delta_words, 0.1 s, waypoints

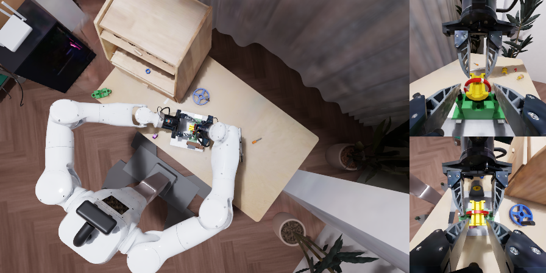R -29 1126 92, -49 87 11, 22 0 97, 35. L -67 1144 100, 92 34 -21, -22 0 -98, 65. Camera 1280, 0 100 5, 100 0 0

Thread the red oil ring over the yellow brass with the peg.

R up 1 cw 1 close 35 L left 8 up 3 away 1 tipaway 0 close 1
